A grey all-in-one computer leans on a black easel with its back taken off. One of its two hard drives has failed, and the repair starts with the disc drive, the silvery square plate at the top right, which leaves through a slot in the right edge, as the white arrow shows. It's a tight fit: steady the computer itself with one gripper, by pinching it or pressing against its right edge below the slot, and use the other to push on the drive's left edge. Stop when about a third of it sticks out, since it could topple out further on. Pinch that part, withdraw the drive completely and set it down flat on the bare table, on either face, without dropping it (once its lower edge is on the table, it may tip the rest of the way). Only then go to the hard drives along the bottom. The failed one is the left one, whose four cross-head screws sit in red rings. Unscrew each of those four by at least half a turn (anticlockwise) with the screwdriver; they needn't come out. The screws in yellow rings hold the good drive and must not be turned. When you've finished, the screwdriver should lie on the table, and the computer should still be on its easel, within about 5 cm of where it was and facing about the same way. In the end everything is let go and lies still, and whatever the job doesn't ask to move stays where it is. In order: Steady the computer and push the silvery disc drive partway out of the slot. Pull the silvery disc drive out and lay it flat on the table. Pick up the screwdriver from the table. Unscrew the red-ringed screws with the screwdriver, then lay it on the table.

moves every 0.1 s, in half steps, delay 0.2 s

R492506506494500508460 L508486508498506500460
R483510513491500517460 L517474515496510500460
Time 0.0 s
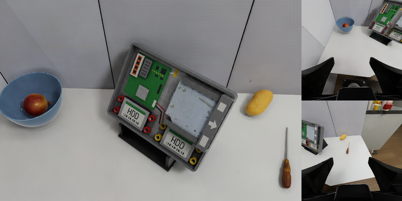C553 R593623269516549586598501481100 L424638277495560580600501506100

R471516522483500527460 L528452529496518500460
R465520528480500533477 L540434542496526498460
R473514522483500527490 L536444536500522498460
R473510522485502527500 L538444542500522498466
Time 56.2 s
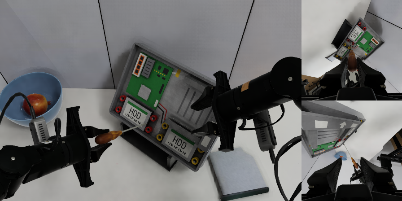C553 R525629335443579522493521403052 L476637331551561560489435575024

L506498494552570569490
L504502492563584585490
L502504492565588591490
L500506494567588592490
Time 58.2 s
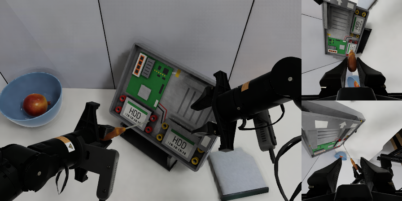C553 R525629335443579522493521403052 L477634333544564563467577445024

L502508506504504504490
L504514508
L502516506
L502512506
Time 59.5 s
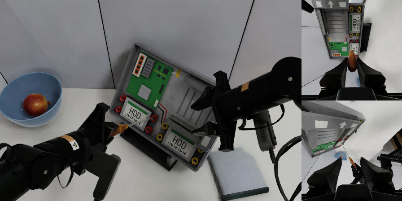C553 R525629335443579522493521403052 L479635336544563564461578451024

L498504498
L502506498
L506510500
L508508502
L506508504
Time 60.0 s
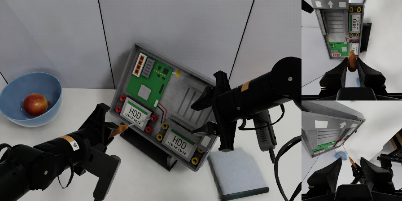C553 R525629335443579522493521403052 L479636335544563564461578451024

L502506506
L502504506
L502504506
L504504506
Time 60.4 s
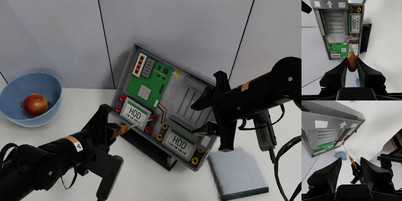C553 R525629335443579522493521403052 L480638336544563564461578450024

L504504508
L504504508
L502504506
L502502502
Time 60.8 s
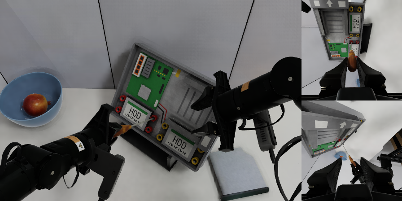C553 R525629335443579522493521403052 L481638337544562565461578451024

hold
hold
L500502502476472473490
L502502502455444442490
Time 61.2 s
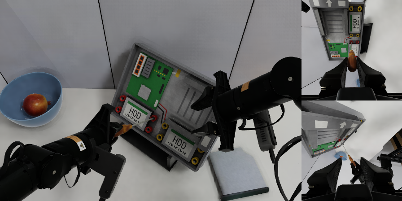C553 R525629335443579522493521403052 L481638337544562565462578451024

L502502500440424421490
L500502500433418414490
L500502500431414410490
L500502500429414410490
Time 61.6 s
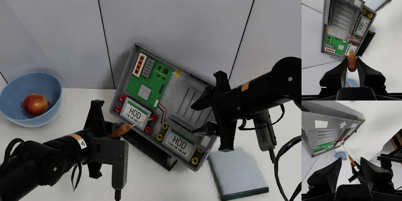C553 R525629335443579522493521403052 L480639337543564564501570429024

L500502500429414408490
L502500500429414408490
L502500500431414410490
L502500500431414410490
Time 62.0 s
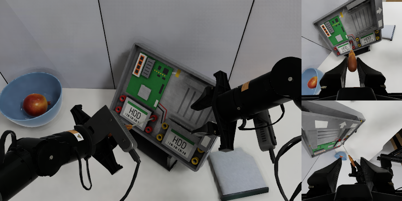C553 R525629335443579522493521403052 L479640337545566560570516430024

L502500500431414410490
L502500500431414408490
L502500500431412408490
L502500500431414408490
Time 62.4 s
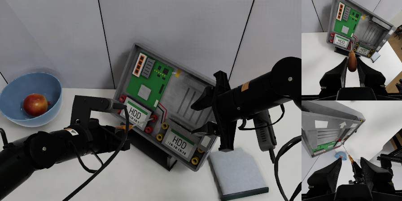C553 R525629335443579522493521403052 L479641336548565559587457477024

L502500502431414410490
L502500502431414410490
L502500500431414410490
L500500500431414410490
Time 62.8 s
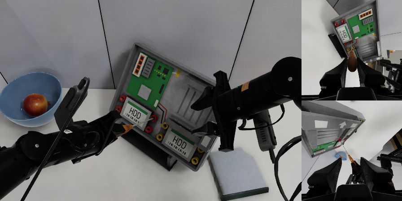C553 R525629335443579522493521403052 L480641335550563559558425531024

L500500500455442438490
L502498500476468467490
L491490488500498498490
L483482475515514513490
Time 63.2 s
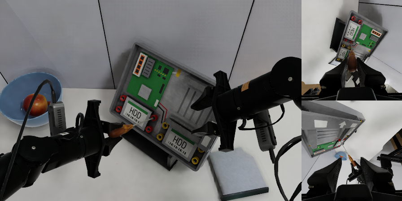C553 R525629335443579522493521403052 L481641335551561560501429571024

L459478480523524525490
L443476489526530529490
L435486512526532529490
L433496524528534529490
